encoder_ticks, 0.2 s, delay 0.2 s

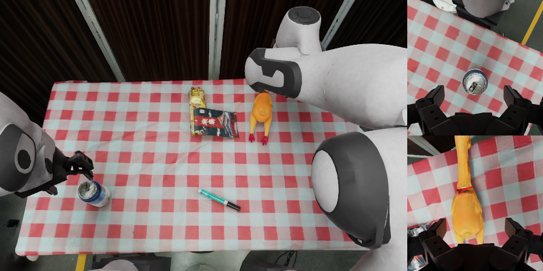R joints 8 23 -2 -115 0 139 -28, 606 -197 121, 2 -2 -100, -19 -98 1, 85. L joints 12 -37 12 -164 6 115 125, 249 350 213, -18 -10 -98, -46 89 -1, 85. Camera 108 -2 899, 39 3 -92, 5 -100 -1
2136,2307,2021,735,2044,3631,1725,85,2187,1629,2180,186,2112,3361,3472,85

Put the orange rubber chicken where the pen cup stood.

2132,2343,2037,784,2055,3606,1691,85,2188,1625,2179,186,2114,3359,3472,85
